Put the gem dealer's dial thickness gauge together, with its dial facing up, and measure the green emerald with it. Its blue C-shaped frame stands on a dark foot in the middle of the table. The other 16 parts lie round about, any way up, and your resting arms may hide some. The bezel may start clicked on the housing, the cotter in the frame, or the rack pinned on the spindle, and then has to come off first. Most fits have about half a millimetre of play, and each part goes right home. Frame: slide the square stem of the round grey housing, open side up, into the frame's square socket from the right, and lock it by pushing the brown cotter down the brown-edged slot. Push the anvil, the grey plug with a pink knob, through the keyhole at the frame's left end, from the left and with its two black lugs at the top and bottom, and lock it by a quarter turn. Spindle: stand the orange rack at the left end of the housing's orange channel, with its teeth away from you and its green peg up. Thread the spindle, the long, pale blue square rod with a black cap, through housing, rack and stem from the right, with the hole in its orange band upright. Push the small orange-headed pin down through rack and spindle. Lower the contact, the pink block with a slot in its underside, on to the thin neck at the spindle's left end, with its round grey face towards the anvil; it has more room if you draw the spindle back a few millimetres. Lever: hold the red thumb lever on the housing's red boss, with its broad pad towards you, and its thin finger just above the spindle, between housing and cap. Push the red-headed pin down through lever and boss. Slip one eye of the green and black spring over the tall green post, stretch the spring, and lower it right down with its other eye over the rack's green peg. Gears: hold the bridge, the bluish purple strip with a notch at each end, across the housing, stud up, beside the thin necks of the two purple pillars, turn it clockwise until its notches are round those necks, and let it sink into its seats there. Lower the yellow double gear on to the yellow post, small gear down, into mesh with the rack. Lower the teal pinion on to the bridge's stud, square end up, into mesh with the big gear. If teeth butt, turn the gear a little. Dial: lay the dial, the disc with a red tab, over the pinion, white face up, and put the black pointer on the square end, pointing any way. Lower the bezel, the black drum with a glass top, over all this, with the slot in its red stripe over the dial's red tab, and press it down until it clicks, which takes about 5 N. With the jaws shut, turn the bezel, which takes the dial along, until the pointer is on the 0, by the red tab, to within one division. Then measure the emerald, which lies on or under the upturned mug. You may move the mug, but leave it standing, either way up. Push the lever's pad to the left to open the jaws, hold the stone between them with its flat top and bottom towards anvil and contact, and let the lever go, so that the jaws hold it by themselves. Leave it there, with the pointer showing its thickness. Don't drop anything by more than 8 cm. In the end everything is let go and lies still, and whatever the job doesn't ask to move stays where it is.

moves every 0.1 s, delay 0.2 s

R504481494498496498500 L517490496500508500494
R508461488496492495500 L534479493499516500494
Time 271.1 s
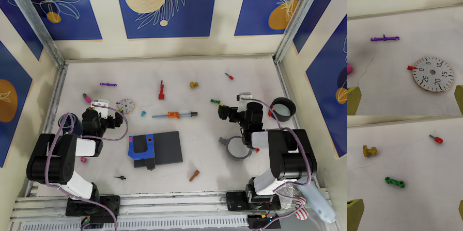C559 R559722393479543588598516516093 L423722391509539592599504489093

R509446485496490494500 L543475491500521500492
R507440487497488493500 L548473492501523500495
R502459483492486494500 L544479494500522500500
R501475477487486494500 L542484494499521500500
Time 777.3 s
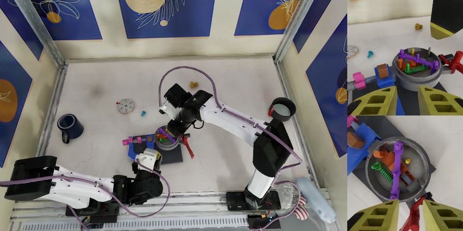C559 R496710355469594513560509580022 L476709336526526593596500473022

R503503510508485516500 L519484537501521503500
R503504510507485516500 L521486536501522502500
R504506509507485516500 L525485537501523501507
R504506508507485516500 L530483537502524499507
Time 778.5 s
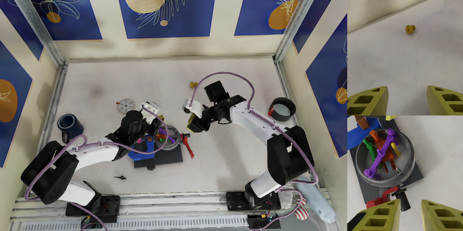C559 R509712361434575507527514595019 L480709377551541576581509441037

R507510501506483516500 L530488542507521496507
R507515500504483515500 L529491540507520497500
R508517498503484515500 L528495539506520498500
R509517497502484515500 L527499538505519499500
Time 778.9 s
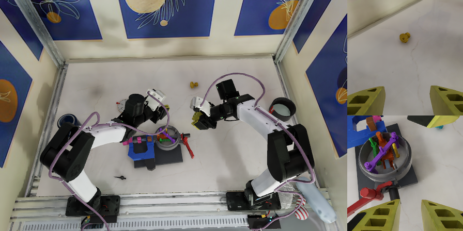C559 R513711364424564505514509599019 L486711391561541568572509431043

R510515496502484516500 L526504537504518499500
R509513496502484516500 L525511535503518500507
R509511497502485517500 L524516533502518500507
R510510496501485517500 L523518532502517500500
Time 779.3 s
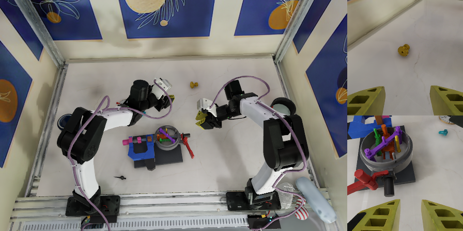C559 R517714365418557499502505600019 L492711403568540562563511423043

R506508494499489513500 L524520530502516500507
R502506491497493510500 L524523529501516500507
R498504488496496507500 L522524526501515500500
R498504491494498506500 L515519517501513500500
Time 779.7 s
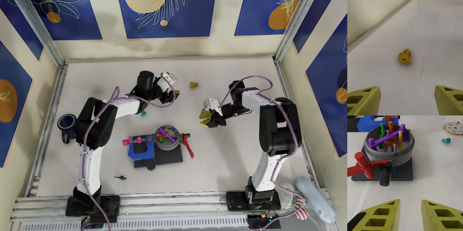C559 R521717368412547490488498599019 L500718416574541553553512416054

R498505492494498505500 L511519511501511500500
R498505493493499505500 L510517509501510499500
R498506495493500504500 L511517511501509498500
R499505497495500502500 L509517509501508498500
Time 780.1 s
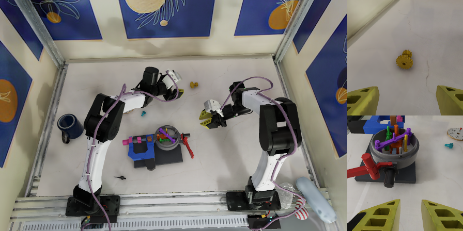C559 R521716366412545488485496599019 L504724421577543547546513412056

R500502498497500501500 L507515507501507498500
R500502498 L506512506501507498500
L506510506501507498500
L506509506501507497500
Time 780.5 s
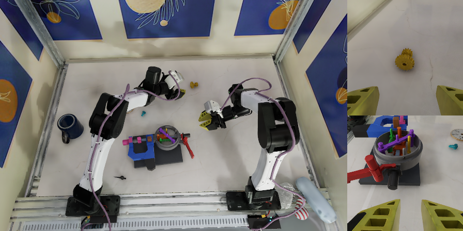C559 R520717365410542486485501599019 L507729424578544544543513411056

L506510505501507497500
L505512504501506497500
L504510503501506498500
L503508502501505498500
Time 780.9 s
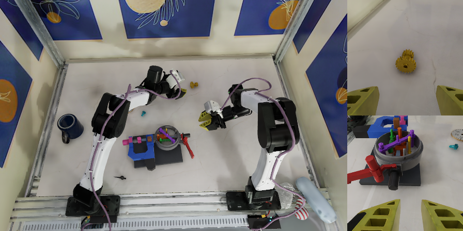C559 R520717365410541485485501599019 L508731426579544542541513410056

L503504502501505497500
L503503501502505497500
L503503501502505497500
L502504501502505497500
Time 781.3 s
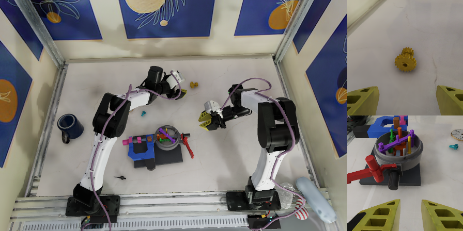C559 R520717365410541485485501599019 L509732427579545542541513409056

L502503501501504497500
L501500502502503497500
L501496503503502498500
L501493503503501498500
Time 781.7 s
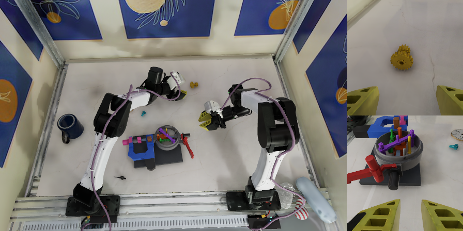C559 R520717365410541485485502599019 L509734426581545539538511408056

L501494502
L501497501
hold
hold
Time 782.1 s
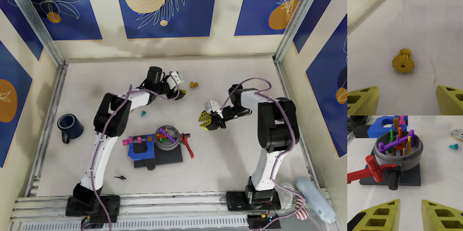C559 R520717365410541485485502599019 L509733427582542538536513408056

hold
L505503501495501498500
L510506503490502496500
L513508505487503495500
L513515503484502495500
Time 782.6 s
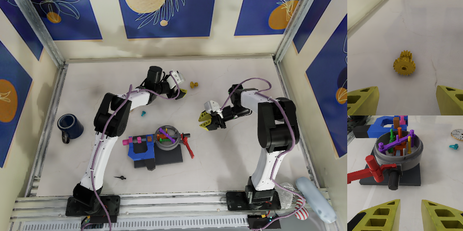C559 R520717365410541485485502599019 L510732427583541538536513408056

L511519501484502496500
L510520501485501497500
L509519499488501498500
L508517498490500500500
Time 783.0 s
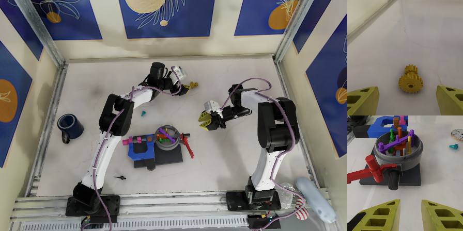C559 R520717365410541485485502599019 L515732432587537534534507406056

L508516496491500501500
L508516496492500501500
L505515495492499501500
L506517495492499501500
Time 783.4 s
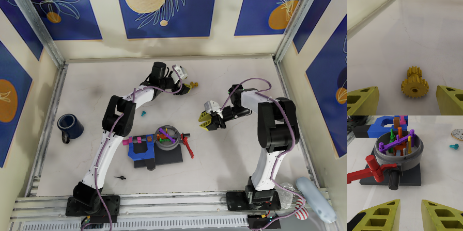C559 R520717365410541485485502599019 L516734434587536533534504406056

L507518494492500501500
L507517494493500502500
L508517493493500502500
L510516493493500502500
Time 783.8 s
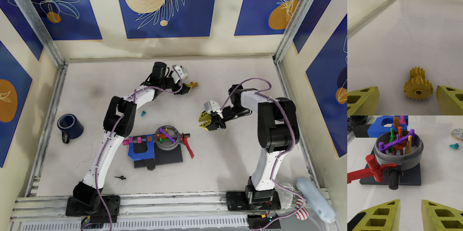C559 R520717365410541485485502599019 L517735435587536533534503406056

L510514493494500501500
L509514492494500501500
L508514491493500502500
L507513492493500502500
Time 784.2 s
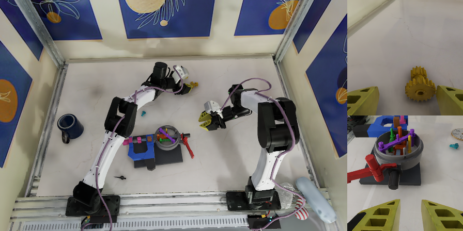C559 R520717365410541485485501599019 L518736436588536533534503406056

L506512492494500502500
L506512491494500502500
L505512492494500502500
L503510494495499501500
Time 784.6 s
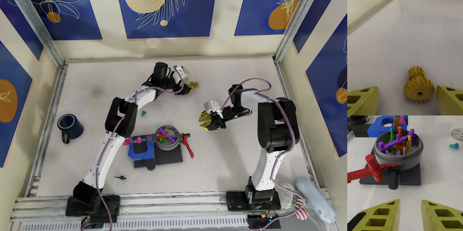C559 R520717365410541485485501599019 L518736436588536532534502406056

L500508498497499501500
L498505501
L497504502
L497503502
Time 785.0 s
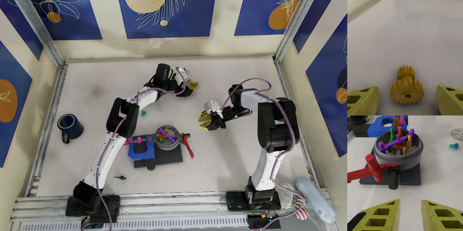C559 R520717365410541485485501599019 L520738433588538530533498406056

L497501502
L498500502
L498500501
hold
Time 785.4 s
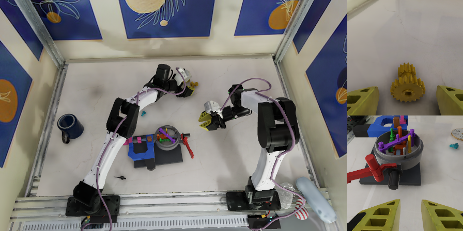C559 R520717365410541485485501599019 L520739433587539530533498406056

hold
L499500500500500500460
L499500500500500500460
L500500500500500500462
L500500500500500500468
L500500500500500500468
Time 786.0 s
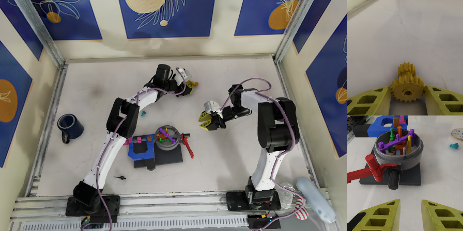C559 R520717365410541485485501599019 L520739433587539530534498406032

L500500500500500500468
L499484496500501502490
L497468493501502504490
L492462482502506510490
L487456472503510516490
L485452466506513519490
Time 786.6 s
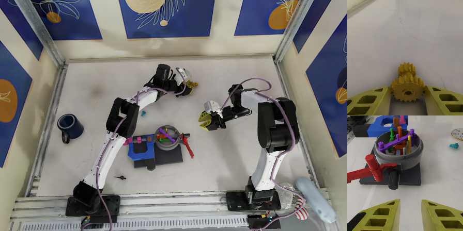C559 R520717365410541485485501599019 L519739432586541529533497406032

L484449464509515520490
L484453461509516520490
L484459458508517521490
L485465454507518522490
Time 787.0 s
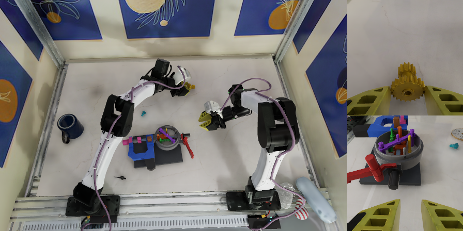C559 R520717365410541485485501599019 L514732424580556522524503403032

L485467452507518523490
L485464453507518522490
L484458455508518521490
L484454456509518520490
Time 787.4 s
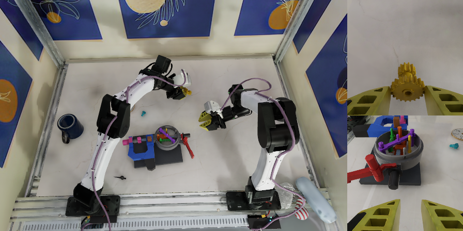C559 R520717365410541485485501599019 L509728413569572512508509401032

L483452458509518520490
L482452458509518520490
L482454457509518520490
L479457456508518521490
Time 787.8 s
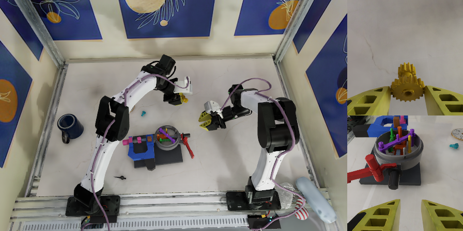C559 R520717365410541485485501599019 L505724401553585505490512401032

L478458456507517521490
L477460456507517521490
L476461456507517521490
L476462456507517521490
